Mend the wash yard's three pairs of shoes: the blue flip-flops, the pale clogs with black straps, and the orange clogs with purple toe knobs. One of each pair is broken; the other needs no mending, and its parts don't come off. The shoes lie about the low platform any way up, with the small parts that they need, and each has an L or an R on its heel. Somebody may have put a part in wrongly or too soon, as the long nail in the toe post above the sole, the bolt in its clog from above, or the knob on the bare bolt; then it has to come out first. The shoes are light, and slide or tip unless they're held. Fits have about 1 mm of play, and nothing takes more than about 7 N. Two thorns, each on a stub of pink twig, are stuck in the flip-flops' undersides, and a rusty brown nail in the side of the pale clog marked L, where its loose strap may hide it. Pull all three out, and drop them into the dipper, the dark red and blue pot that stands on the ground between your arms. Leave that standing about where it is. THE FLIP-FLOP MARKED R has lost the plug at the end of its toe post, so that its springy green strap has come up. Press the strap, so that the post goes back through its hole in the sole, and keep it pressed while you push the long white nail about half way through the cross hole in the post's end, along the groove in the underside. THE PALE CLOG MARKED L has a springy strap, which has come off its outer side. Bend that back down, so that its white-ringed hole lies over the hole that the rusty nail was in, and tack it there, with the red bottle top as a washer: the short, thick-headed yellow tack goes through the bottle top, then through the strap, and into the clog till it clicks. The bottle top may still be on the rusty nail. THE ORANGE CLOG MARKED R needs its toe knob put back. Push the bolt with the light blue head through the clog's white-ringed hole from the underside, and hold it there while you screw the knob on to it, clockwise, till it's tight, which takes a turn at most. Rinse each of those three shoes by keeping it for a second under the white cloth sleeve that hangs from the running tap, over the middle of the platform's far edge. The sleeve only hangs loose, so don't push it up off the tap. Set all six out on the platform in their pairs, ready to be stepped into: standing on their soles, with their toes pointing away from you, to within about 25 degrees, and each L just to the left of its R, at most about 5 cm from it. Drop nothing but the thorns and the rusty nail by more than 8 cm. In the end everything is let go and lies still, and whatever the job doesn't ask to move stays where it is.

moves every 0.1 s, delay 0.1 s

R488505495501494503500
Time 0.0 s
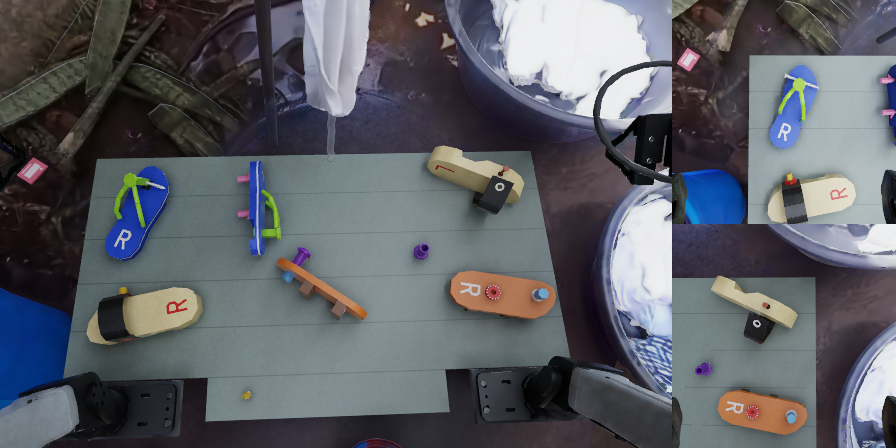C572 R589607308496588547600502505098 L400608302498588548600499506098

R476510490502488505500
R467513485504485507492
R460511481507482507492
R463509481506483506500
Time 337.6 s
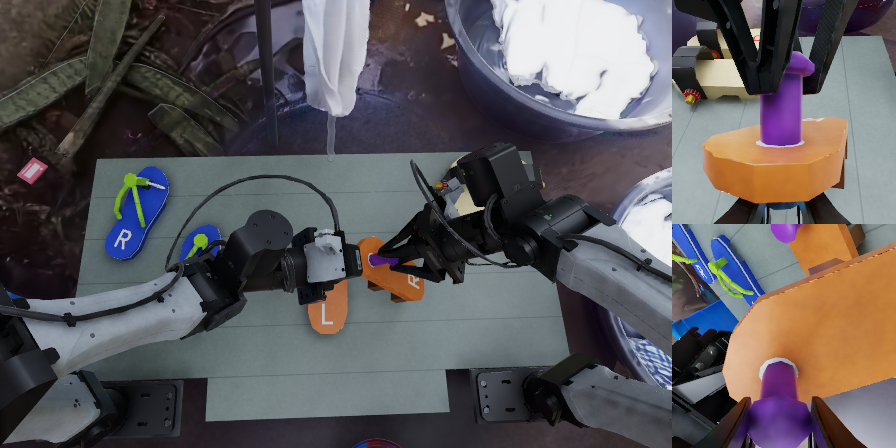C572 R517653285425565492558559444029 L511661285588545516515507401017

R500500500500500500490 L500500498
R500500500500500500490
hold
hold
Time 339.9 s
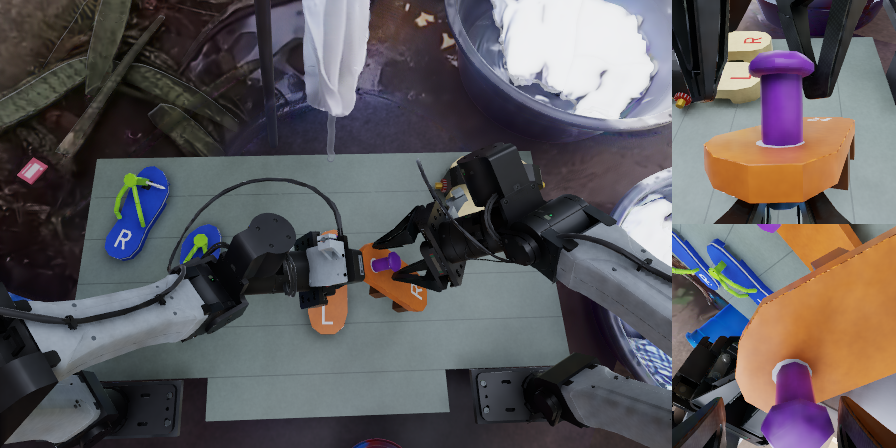C572 R517652284424564490552552433056 L512661284588544515513507401017

R508471512511497505500 L499500499499500500490
R513472511515496504500 L499489499499504497490
R517476507517494503500 L499478499500508494490
R515492499518491502508 L491466500498514492490
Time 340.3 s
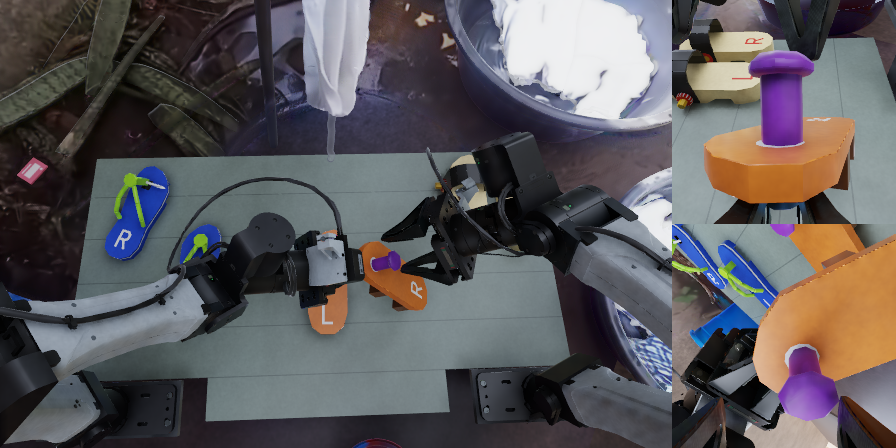C572 R521647286424564494553557438056 L511661284589544513512505401017

R511505496520488501508 L484455502497519490490
R506509492520487501509 L478454509496520489490
R505513490519487500505 L476458513495519489490
R504510492517488500500 L476467511495517491490
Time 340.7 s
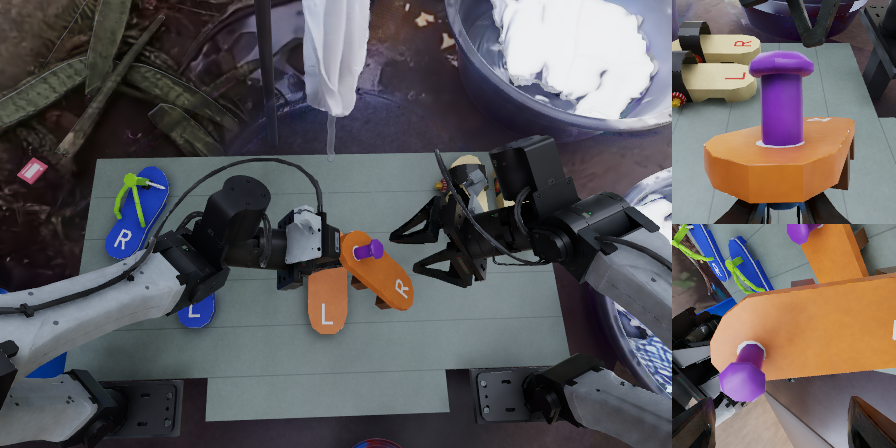C572 R523647286423563497558568456067 L502654289590543499501495400017

R504510492519487500506 L477469512494517491490
R503511491521486501506 L477470515493517490490
R504512490523485501508 L483476517492517489490
R504512490523485501506 L488482514493517488490
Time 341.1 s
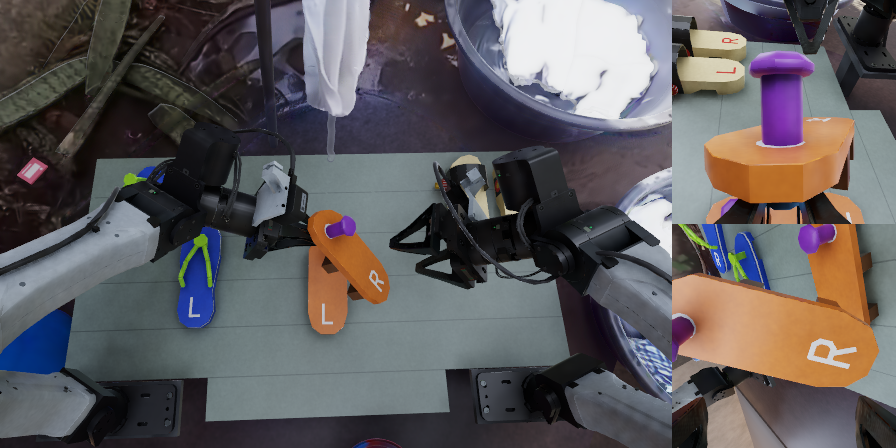C572 R524649285422562501561576477075 L493649295590541484492480402017

R503512490523484501509 L499489508492518487490
R502512490523484501506 L506492506491517486490
R502511489523484501508 L514500502489516488490
R502510488523483502506 L519506499487514490490
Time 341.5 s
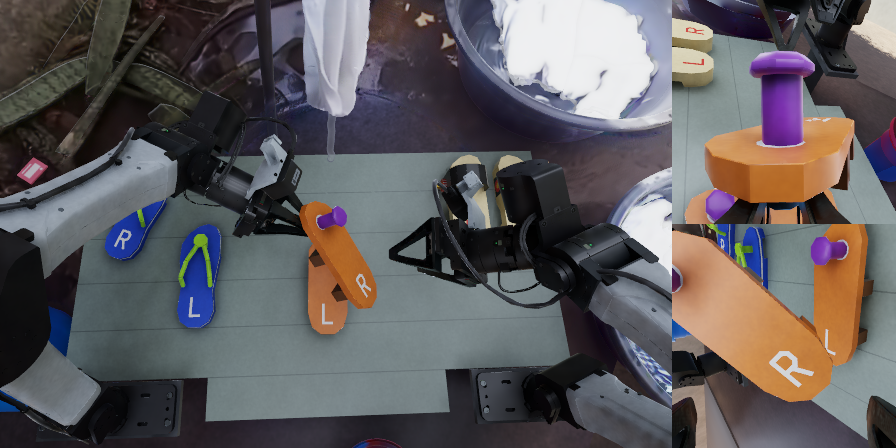C572 R524651284420560504561580503086 L492652296586536463477463410017

R503510489524483502508 L517509496489510492490
R503511490524484502506 L513511492490506494490
R504511490524484502506 L510502492493503494490
R505510491523485502500 L508494495494501494490
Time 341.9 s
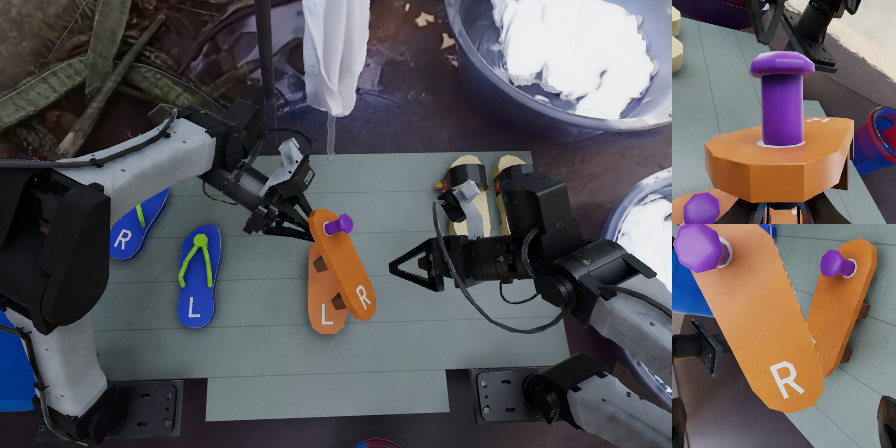C572 R525653282419558506557576531096 L494658295582533454471455416017

R504510490523484502500 L507491497495500493490
R504510491523484502500 L506491498495500494490
R504511490523485502500 L506491497494500494490
R504511491523485502500 L506491497495500494490
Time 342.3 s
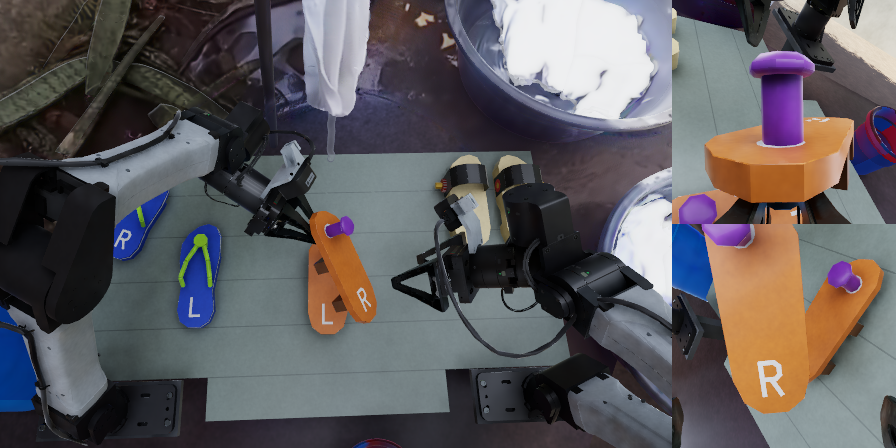C572 R525655281417555508550567556097 L494658295583531454470455416017

R502515491517488501500 L506492498495500495490
R500517492511492499500 L504494499496500496490
R499519491505494498500 L502496500498500498490
R499519492502496497500 L501498500
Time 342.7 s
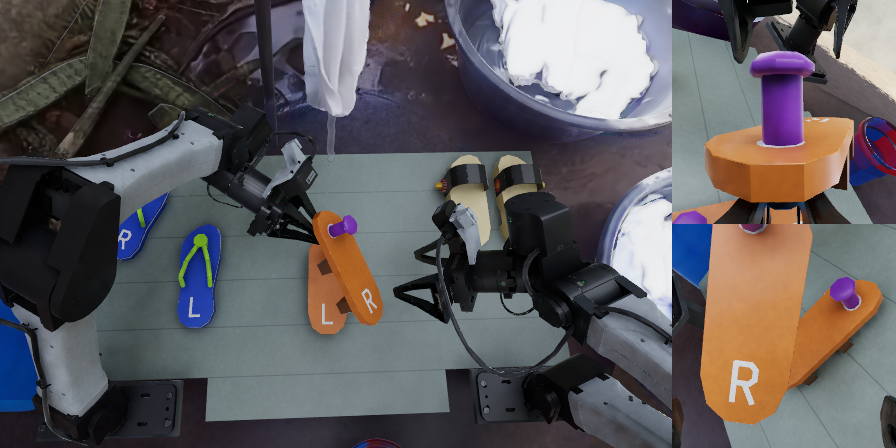C572 R525657281416553510544557570097 L496656294584526452468453418017

R497518491501496498500
R496516491501497499500
R495516490500497499500
R494516490499497499500
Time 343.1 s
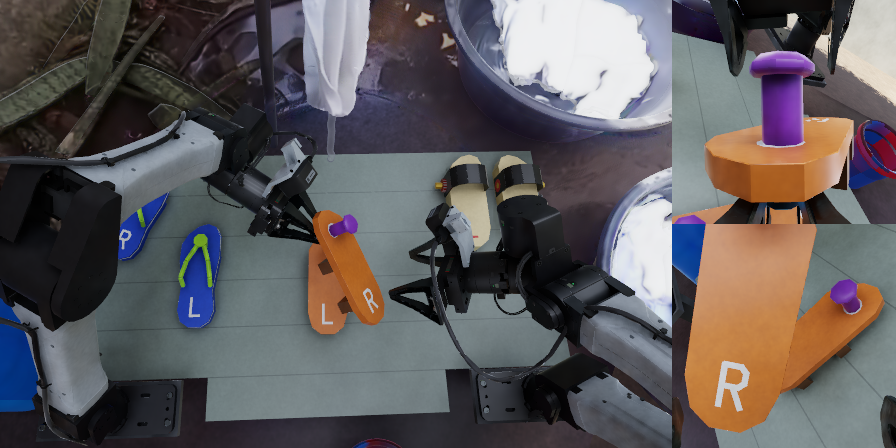C572 R523659281415552509541554574097 L496656294584525452468453418017

R495515490498498499500
R499514491496499498500
R501512491496500498500
R502511492496500498500
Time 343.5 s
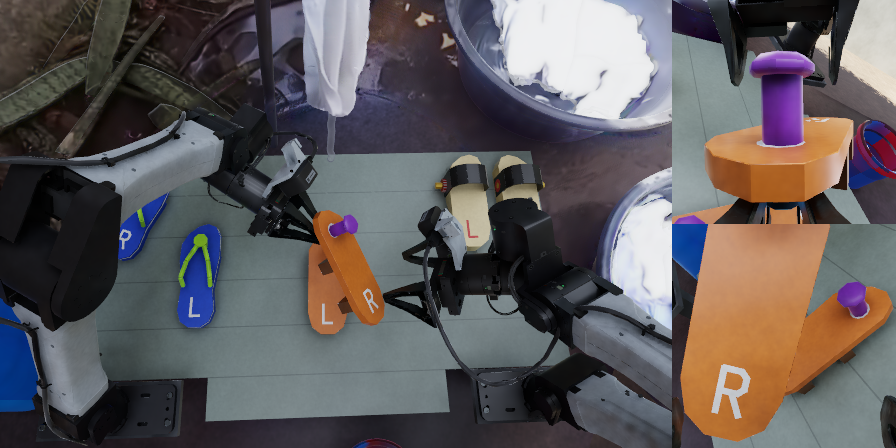C572 R522661281415552508540553575097 L496656294584525452468453418017

R502510492496500498500
R502510492496500499500
R501508493497500499500
R500505496
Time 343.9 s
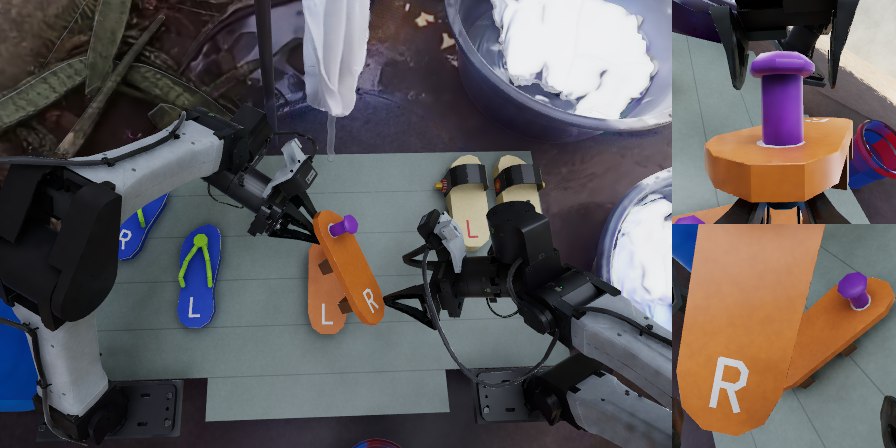C572 R522663279416553507540554574097 L496656294584525452468453418017

hold
hold
hold
hold
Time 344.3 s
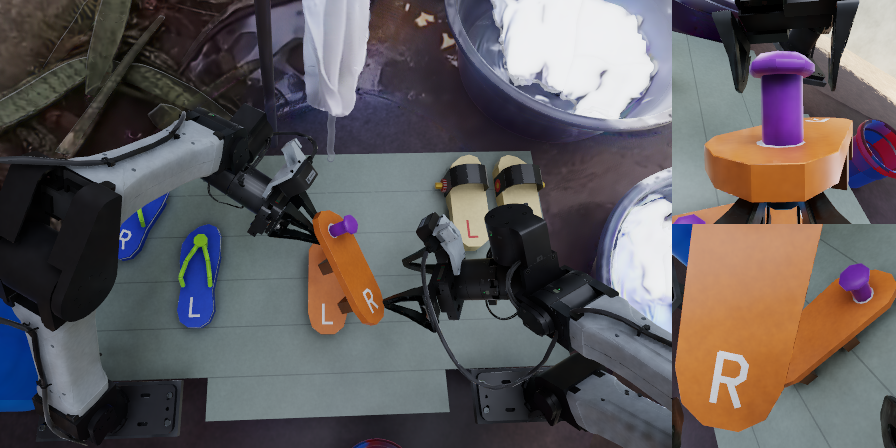C572 R522663279416553506540555573097 L496656294584526452468452418017

hold
R500501501497506498500
R500503502493512497500
R495500500490516497500
R491496498489519498500
R485497494489516498500
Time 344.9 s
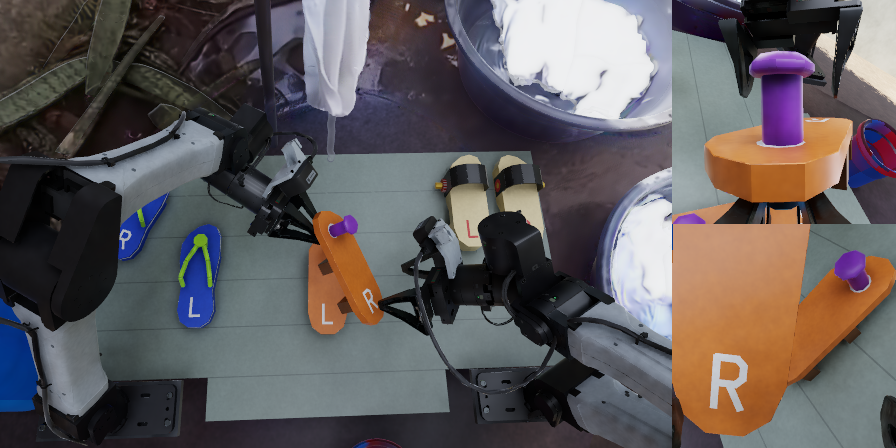C572 R520664276418557510548559565097 L496656294584526452468452418017

R485502493490513498500
R490503496492510498500
R491505500495508499500
R490505502497505500500
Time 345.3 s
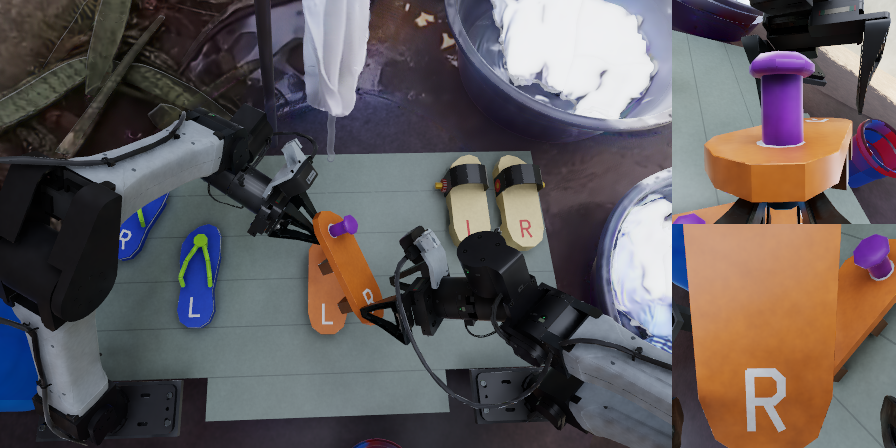C572 R515664273419558512553563556097 L496656294584526452468452418017

R490506501498503500500
R492505500
R495503501
R495502502500501499500
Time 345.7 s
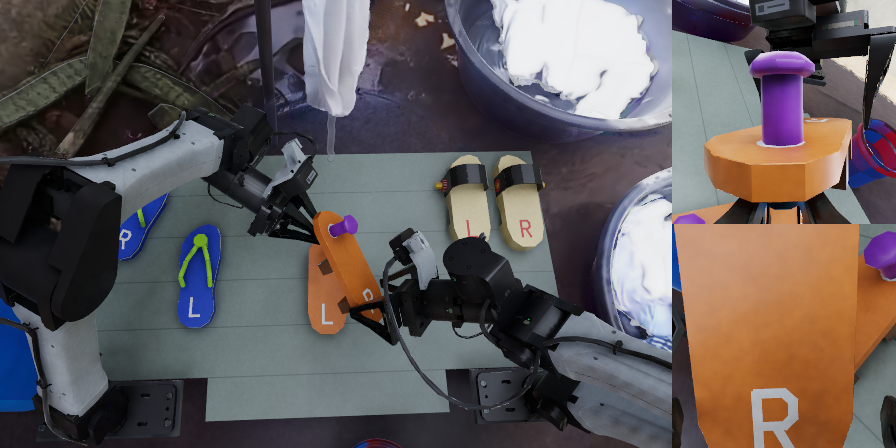C572 R511666273419558511553565555097 L496656294584526452468452418017

R494501503501500500500
R492500503502499501500
R490499504502499502500
R493498503
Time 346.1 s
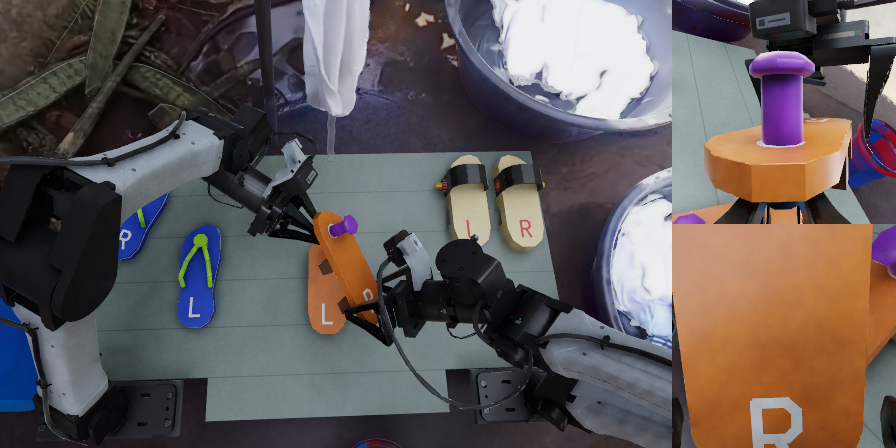C572 R509667273419557511552565556097 L496656294584526452468452418017

R496498503
R497495503
R497495504
R497495504
R497495504
R497495504
R497495504
R497495503
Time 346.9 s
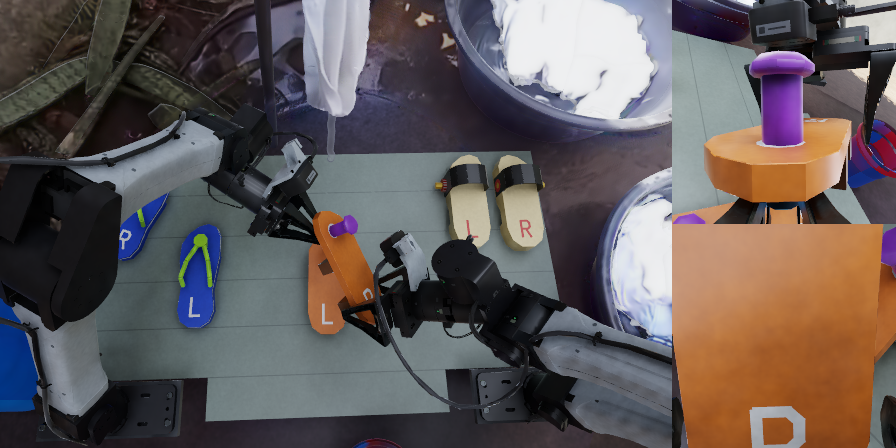C572 R509668273419557510553564556097 L496656294584526452468452418017

R497495503
R498497502
R499498501
hold
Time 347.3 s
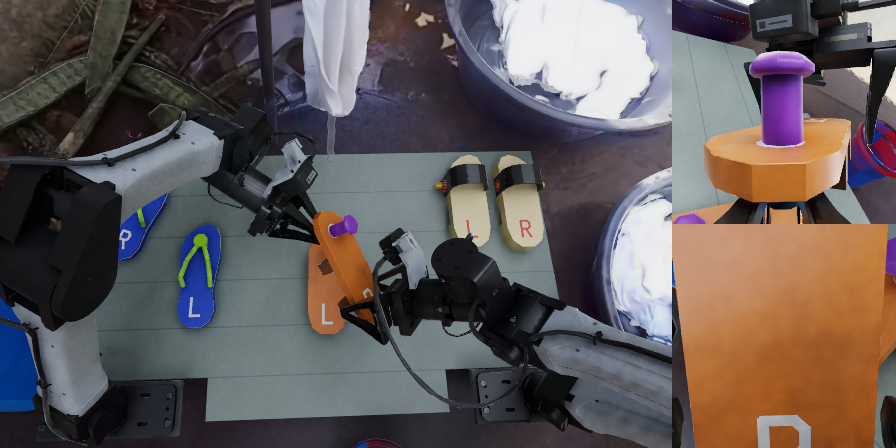C572 R508667273418557511552564556097 L496656294584526452468452418017

R499499500501500500460
R500499500500500500460
R500500500500500500460
R499499500500500500460
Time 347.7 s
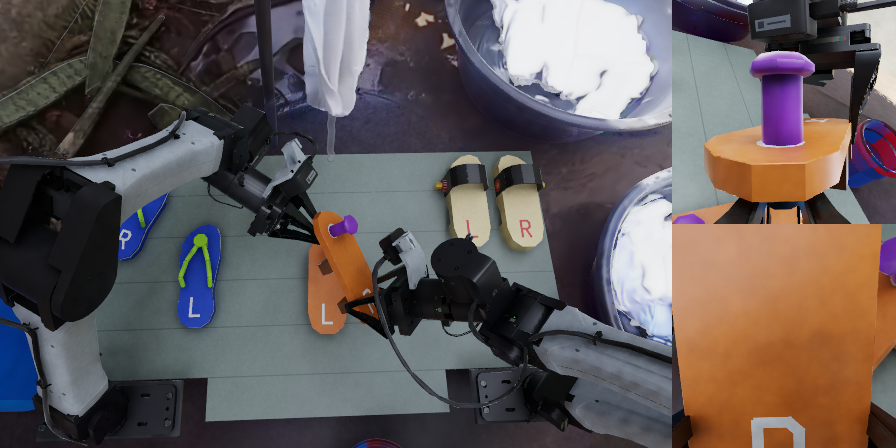C572 R508667274419557512553564556070 L496656294584526452468452418017

R500499500500500500460
R499499500500500500460
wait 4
L500500500500500500529
L500500500500500500529
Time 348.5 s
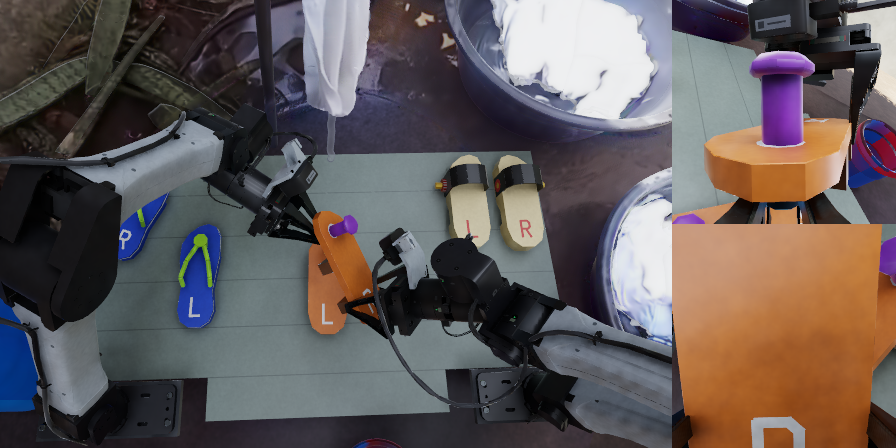C572 R508667274419557512553564556070 L496656294584526452468452418024

L500500500500500500520
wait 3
L499502501501500500500
L499503501502501499500
L493503505505501499500
L487504511509501498500
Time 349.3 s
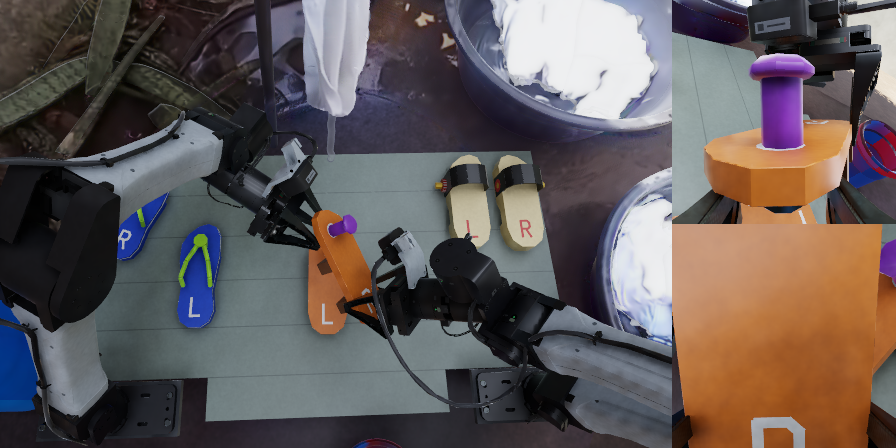C572 R508666274419557512553564556070 L496655293584526452467452418044

R502496500502498502490 L482501516508500498500
R503491500503496504490 L477500522506499498500
R511486501505493504490 L481503519502499500500
R518483501506491505490 L488509514500501500500
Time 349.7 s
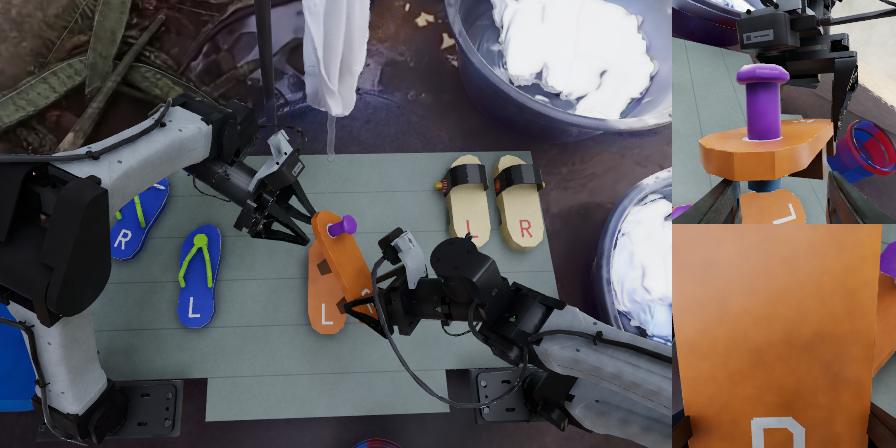C572 R509666273419557510552564556070 L490650296585525453468453418044

R526477506508492506490 L494514508
R531475507509494506490 L496516508
R529476507509494506490 L495516507
R528476511510497506490 L495515507
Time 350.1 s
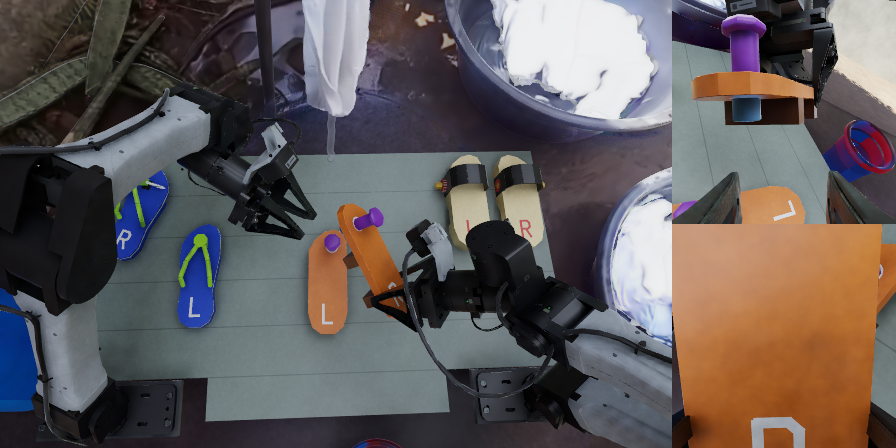C572 R521662276418557511552564557070 L490650296584524451466453419044

R530477514509499505490 L495515507
R532477516509501505490 L495515507
R529481521506504504490 L495513505
R527485525504506503490 L497508503
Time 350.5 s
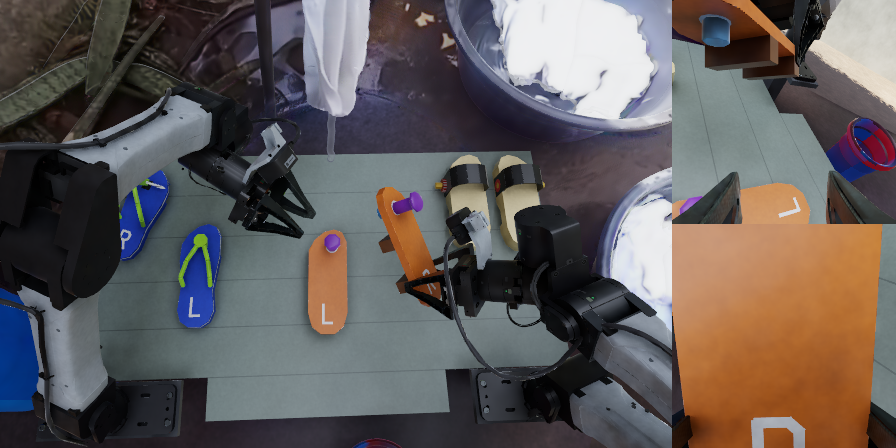C572 R533659282420557518556563553070 L489652298584524451466452419044

R523489523501507502490 L499504501
R522493526499510501490
R521495530498513501490
R516496525498511501490
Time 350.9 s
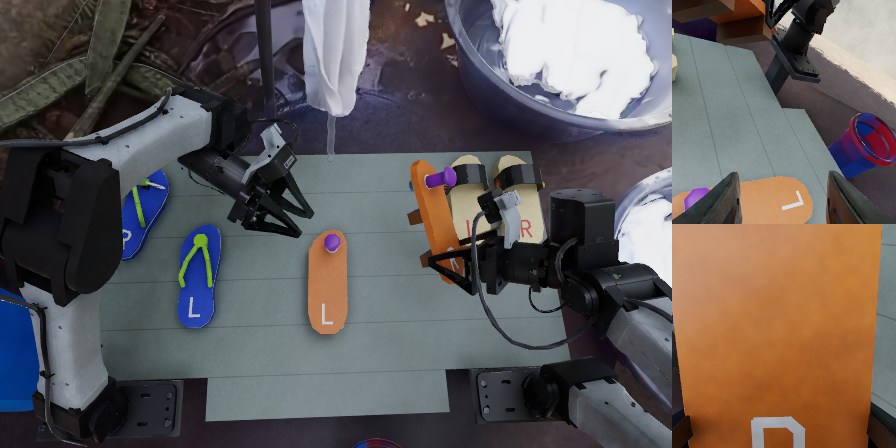C572 R541658291423558528564564544070 L489653298584525451466453419044

R512499530498513501490
R509501537498515501490
R508502532497515501490
R503509530495516501490
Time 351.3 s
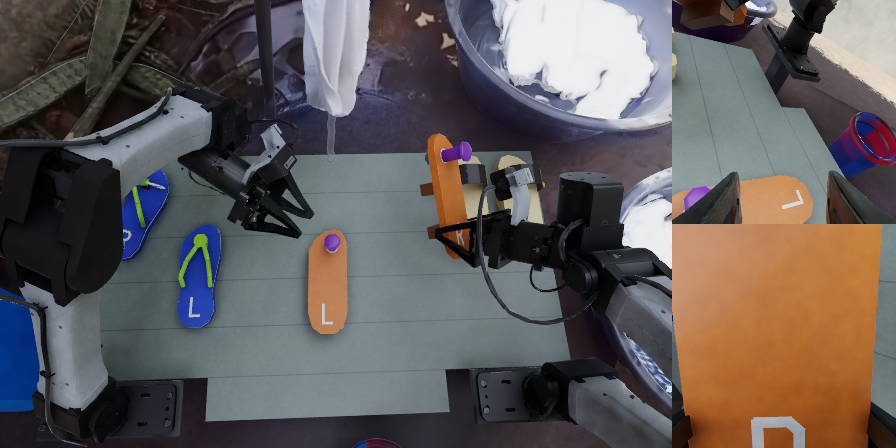C572 R544659302428558537569563535070 L489653298583525451466453419044

R497516532496517501490
R496519526494516501490
R489518522494514502490
R484514524497514502490
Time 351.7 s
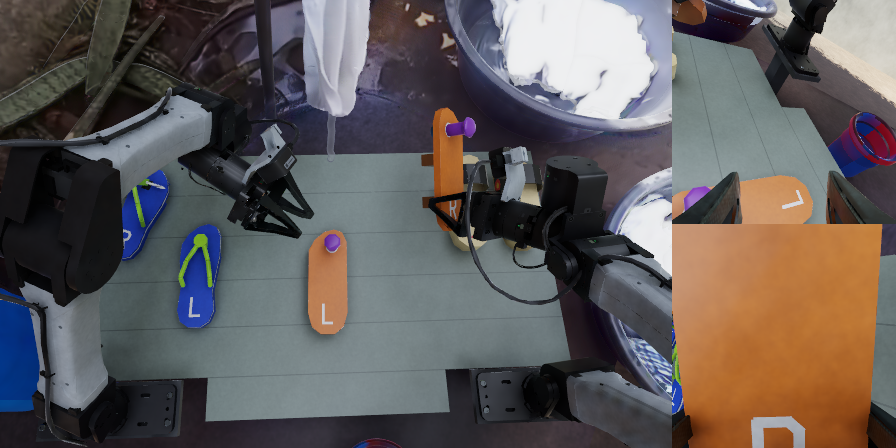C572 R542661313433557548573564526070 L489653298583525451466453419044

R480512527499513502490
R477516524498513502490
R474515524499513502490
R472514523499512502490
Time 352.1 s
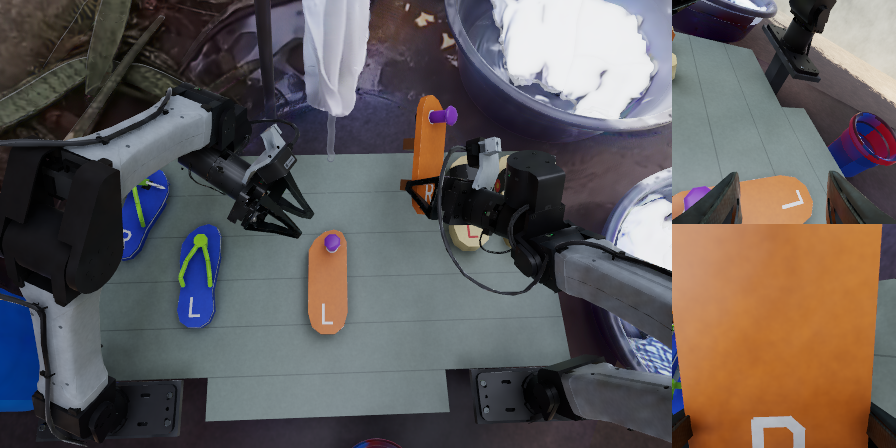C572 R532666321436554555573565521070 L489653298583525451466453419044

R471513521499511502490
R469513520500510502490
R468513518501509502490
R467513516500508502490
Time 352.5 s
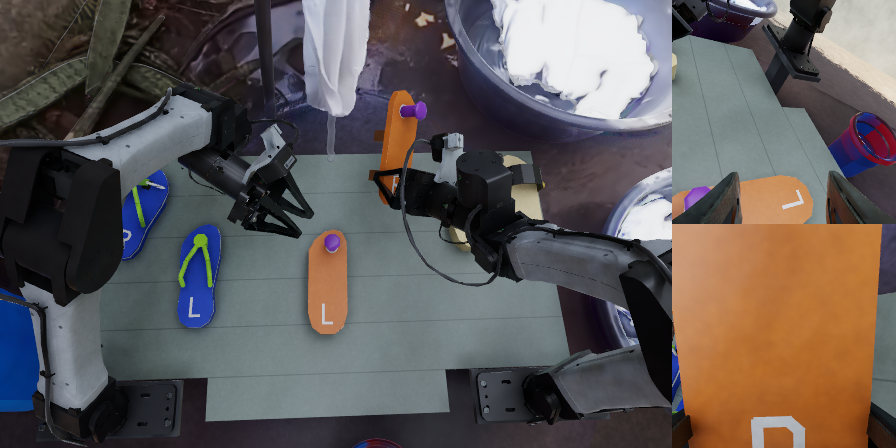C572 R519671326438552558572567518070 L489653298583525451466453419044

R466513514500508501490
R465511513501507501490
R478505510501507501490
R482505507501505501490
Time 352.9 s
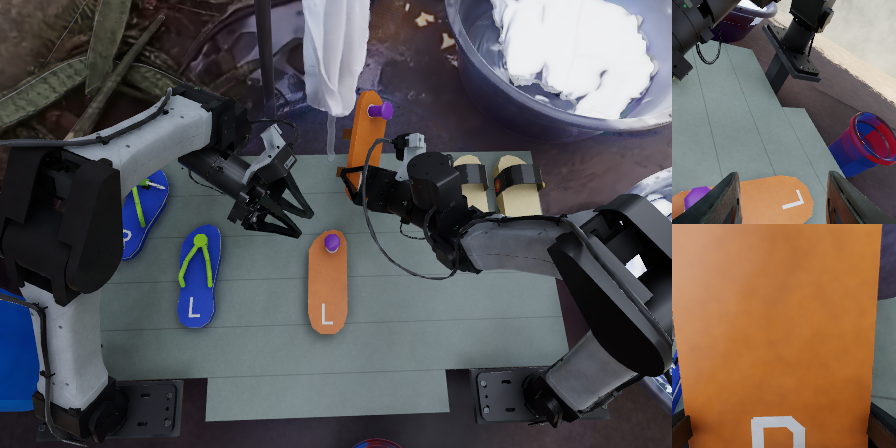C572 R507675329439552560572567516070 L489653298583525451466453419044

R482505506501504501490
R478506504501503501490
R480505502
R485503503
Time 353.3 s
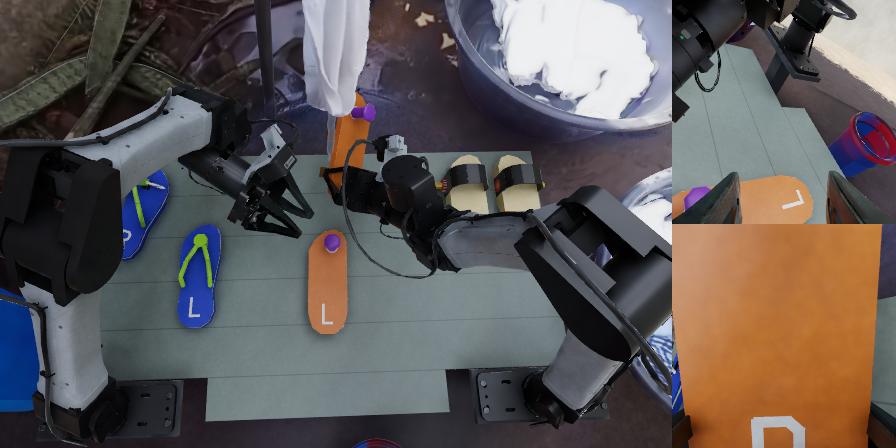C572 R500678329439552560572568515070 L489653298583525451466453419044

R491501505502503501490
R494502503501502501490
R495504501
R494504499501501500490
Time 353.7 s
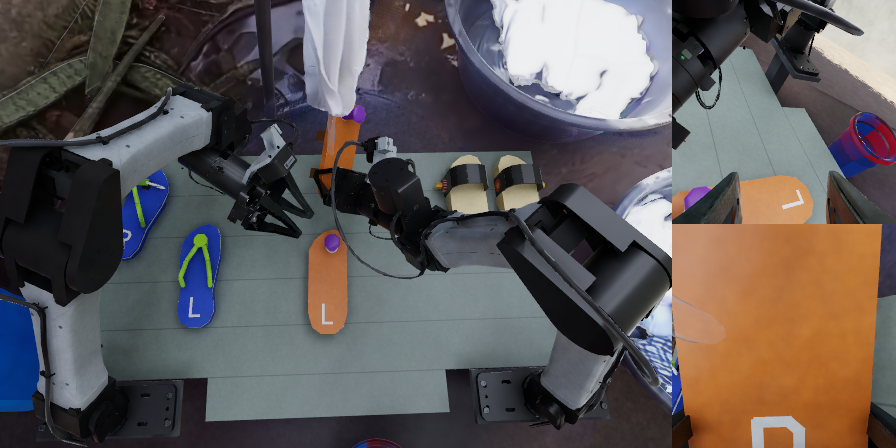C572 R497679329439551560572568514070 L489653298583525451466453419044

R493504499501500500490
R494504499
R494503500
R496502501
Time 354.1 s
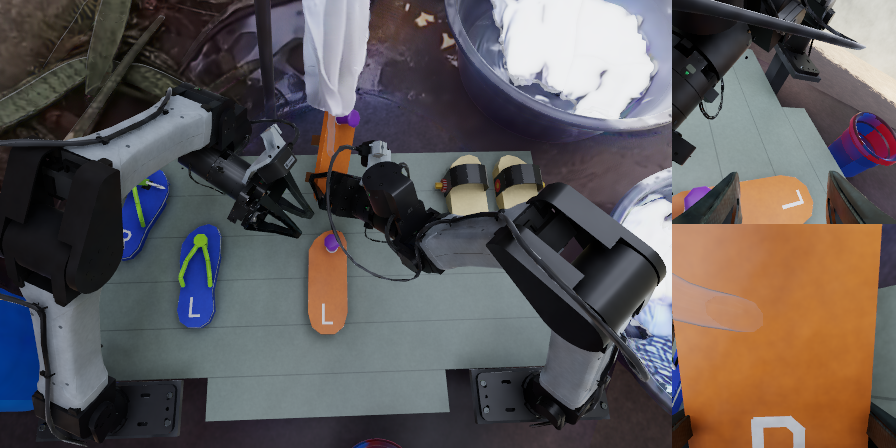C572 R495680328438552559572568515070 L489653298583525451466453419044

R498500502
R500499503
R500499503
R500499503
R500499503
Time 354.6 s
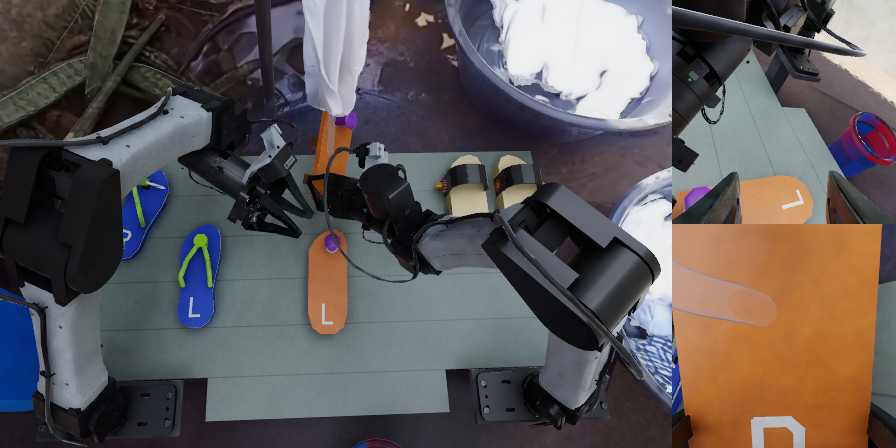C572 R494681328438551560572568515070 L489653298583525451466453419044

hold
hold
hold
hold
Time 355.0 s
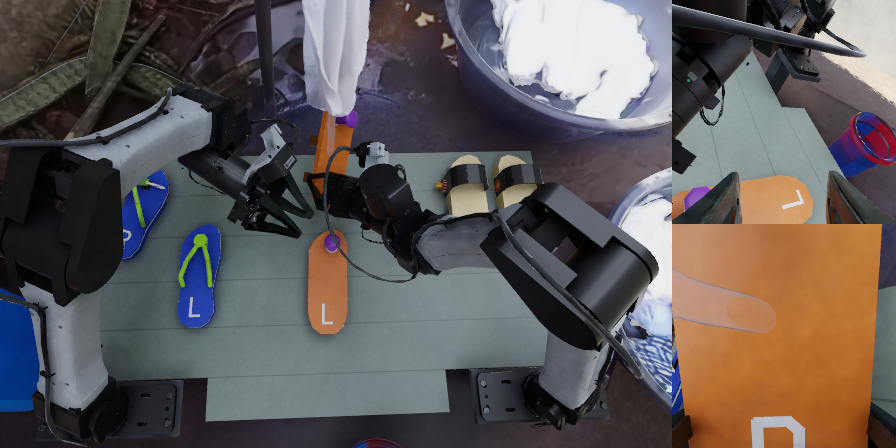C572 R494681328439551561572568515070 L489653298583525451466453419044

hold
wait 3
R512497492497498497490
R525495484494497495490
R535489477492497492490
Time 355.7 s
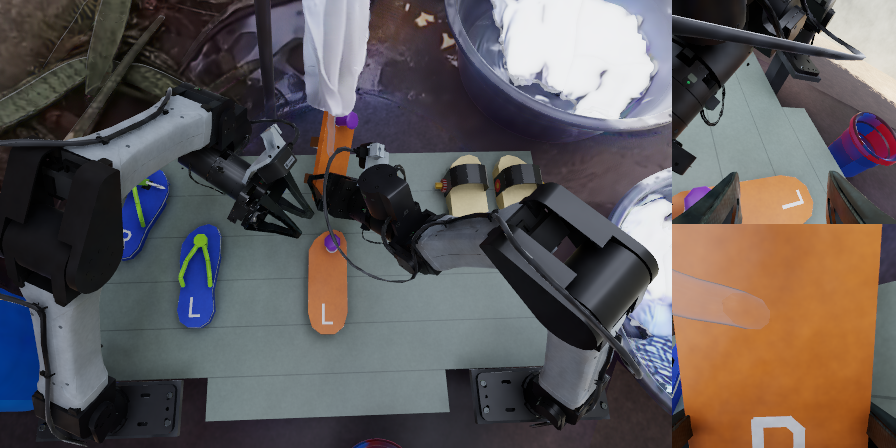C572 R496683326441557557575565512070 L489653298584525451466453419044

R538477475494498493490
R535475479496499494490
R534481475496499492490
R535489469494499490490
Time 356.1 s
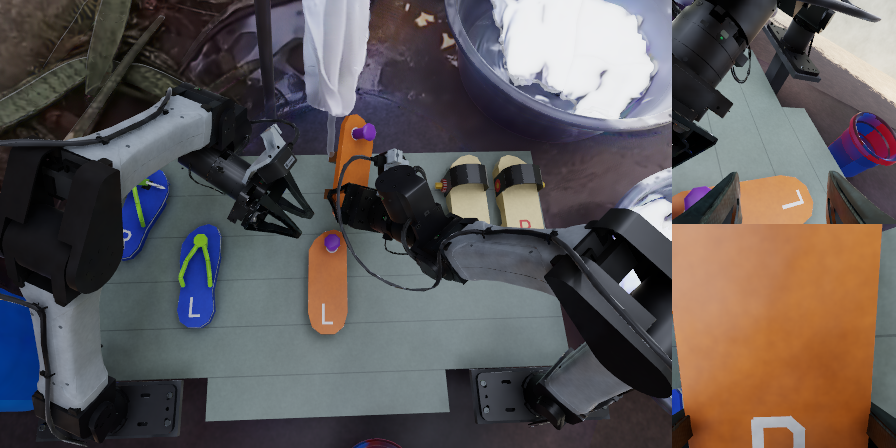C572 R506678318446567551580559507070 L489653298584525451466453419044

R535492467493499489490
R534493467494501488490
R534495467494502488490
R530498468495502489490
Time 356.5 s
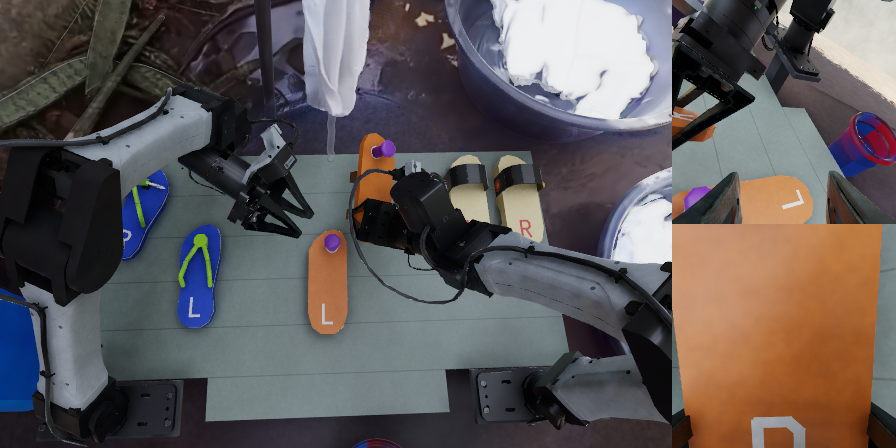C572 R516677307457579544588548500070 L489653298584525451466453419044

R528502465494502487490
R528506462493502486490
R525506468495503488490
R519507470495503487490
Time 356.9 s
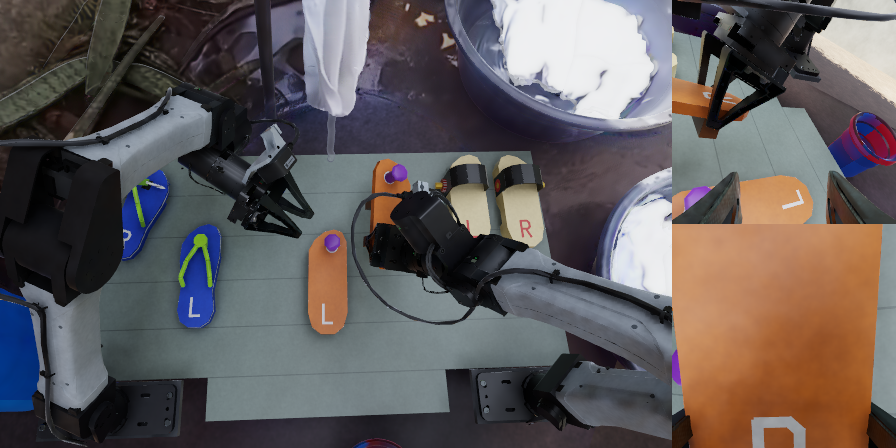C572 R523678296469588536594534497070 L489653298584525451466453419044

R515511467495504484490
R509515463495503482490
R504515467497503483490
R504513478498504487490
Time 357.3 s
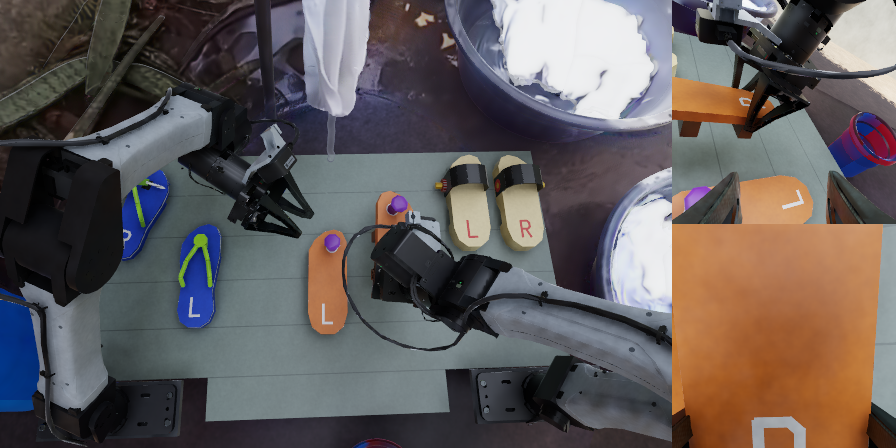C572 R525683282486595528599516498070 L489653298584525451466453419044

R503516483499503489490
R501517486500501490490
R500519484499499489490
R503513489499500492490
